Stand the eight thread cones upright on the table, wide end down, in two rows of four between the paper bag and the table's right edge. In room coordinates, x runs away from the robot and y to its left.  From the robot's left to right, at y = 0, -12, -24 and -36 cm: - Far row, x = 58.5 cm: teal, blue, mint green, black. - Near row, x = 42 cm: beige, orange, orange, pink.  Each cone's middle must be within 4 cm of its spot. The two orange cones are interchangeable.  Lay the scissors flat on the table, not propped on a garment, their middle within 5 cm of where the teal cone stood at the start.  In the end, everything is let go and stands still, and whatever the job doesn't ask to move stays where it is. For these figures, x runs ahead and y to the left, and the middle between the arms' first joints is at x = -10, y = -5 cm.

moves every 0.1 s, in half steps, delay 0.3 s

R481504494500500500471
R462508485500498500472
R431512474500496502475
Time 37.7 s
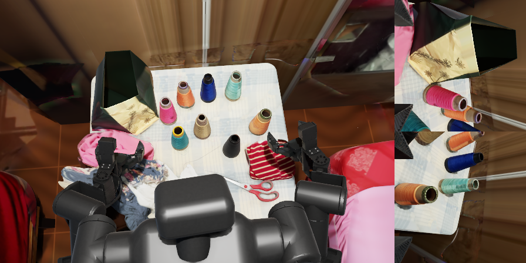C572 R574771345472560575594500535108e581756221 L438774334507562578600500492108e422758214

R419514470500496502487
R398518463500494502500e487478449
R390522458500494502500e497470446
R393522456498492502500
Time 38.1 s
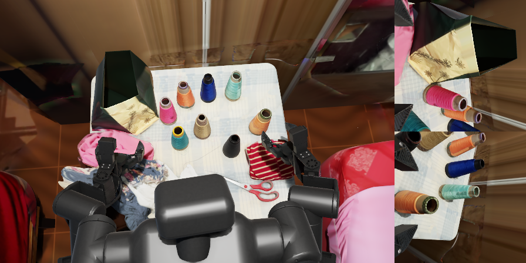C572 R568772343472560575594499535082e578755218 L438774334507562578600500492108e422758214

R402520459498492502500
R423514469
R433514474
R462506485e518490494
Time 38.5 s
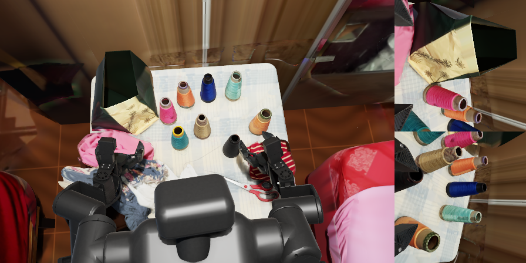C572 R549776336470559575593500538079e575751209 L438774334507562578600500492108e422758214

R483502494e520494500
hold
hold
hold
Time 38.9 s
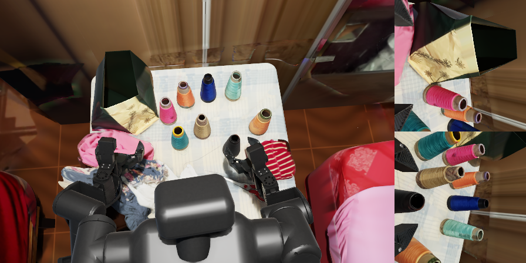C572 R536778331468559574592500540079e576748206 L438774334507562578600500492108e422758214

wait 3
R495522511
R490546521
R485570530
R483574534e519516534
R487562527e527512534
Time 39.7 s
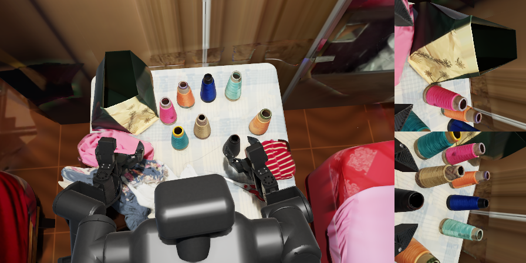C572 R536781333468559574592500540079e577749207 L438774334507562578600500492108e422758214

R490546521
R493524511
R496508504
hold
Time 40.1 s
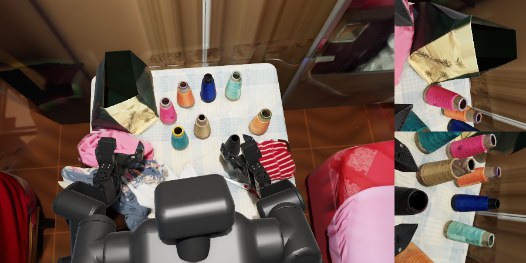C572 R534793339468559574592500540079e580751212 L438774334507562578600500492108e422758214

hold
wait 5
R500502500500498500460
R500502500500498500460
R500500500500500500460
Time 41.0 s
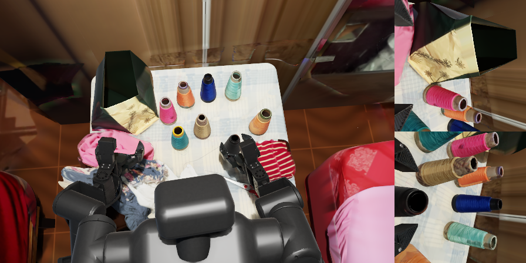C572 R533795340468559574592500540079e580752213 L438774334507562578600500492108e422758214

R500498500500500502473
R497484508500500502482e520502518
R491470515500500500482e521508530
R489454531504500498482
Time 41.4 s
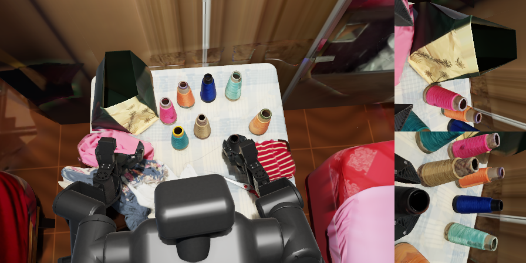C572 R533795340467559574591500541046e580752214 L438774334507562578600500492108e422758214

R482448540
R485464528
R491478513
R496494500
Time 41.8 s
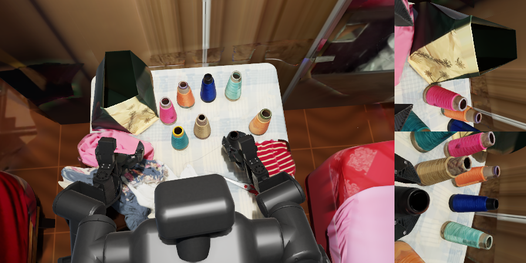C572 R532791343468560573592500540046e582754219 L438774334507562578600500492108e422758214

R496496500
R496496500
R496496500
R498496500
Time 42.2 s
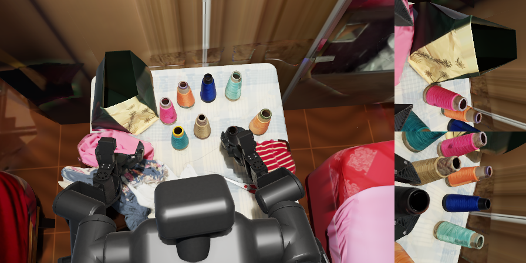C572 R531788345468559574592500540046e580756223 L438774334507562578600500492108e422758214

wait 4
R496478522500504500490
R494456545500506500490
R501426578504508502490
R513416595504510502490
R543418612504512502490e478518645
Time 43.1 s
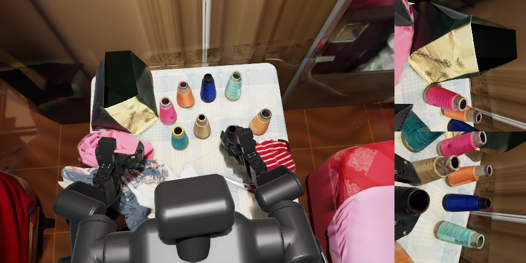C572 R530786347469560574592500539046e578758227 L438774334507562578600500492108e422758214

R561430615504512502490e499500641
R593454616504514498490
R595472610502512498490
R598498605500512498490
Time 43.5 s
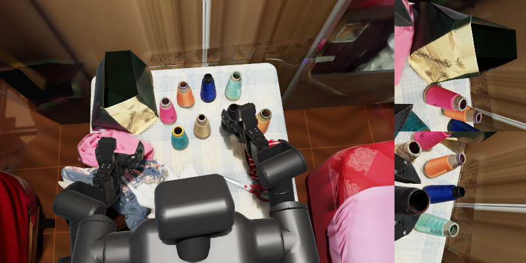C572 R534773364472560575594502534046e572763250 L438774334507562578600500492108e422758214

R598510605502512500490
R590530606500512498490
R581542609500512498490
R553554612500512498490
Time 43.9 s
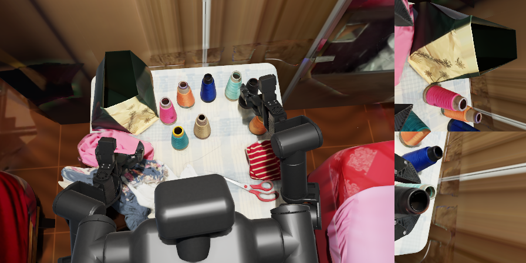C572 R551769386478559578596501526046e577760268 L438774334507562578600500492108e422758214

R539564613498512498490e498470568
R512566601498508500490e486472568
R500564588498508500490
R488562563498506500490
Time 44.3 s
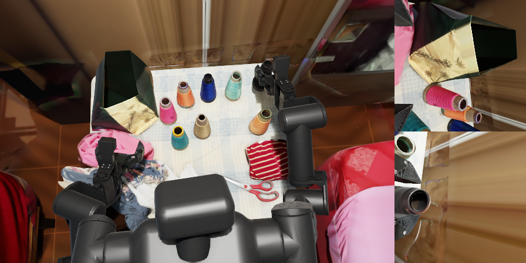C572 R565778408485558580598500518046e581755278 L438774334507562578600500492108e422758214

R484554544
R494542523
R497534510
R500518504
